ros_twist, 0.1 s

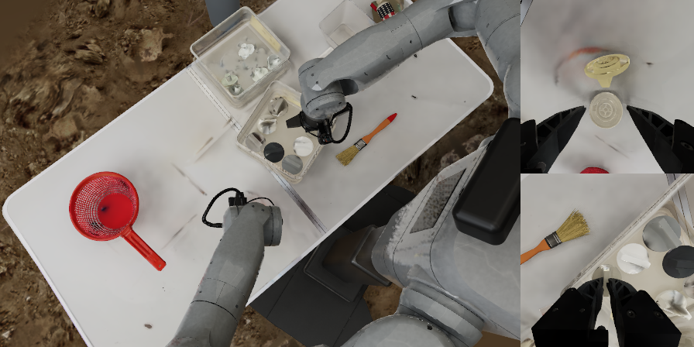R 295 -177 41, -6 -7 -100, 67 74 -9, 9. L 326 150 21, 24 3 -97, -55 82 -11, 68. Camera 204 206 1060, 13 -19 -97, -82 -57 0

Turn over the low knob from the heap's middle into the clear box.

right_twist: {linear: {x: 0.000, y: 0.000, z: 0.000}, angular: {x: 0.02, y: 0.06, z: -0.02}}
right_gripper: {position: 0.022}
left_twist: {linear: {x: 0.000, y: 0.000, z: 0.000}, angular: {x: 0.00, y: 0.00, z: -0.07}}
left_gripper: {position: 0.037}
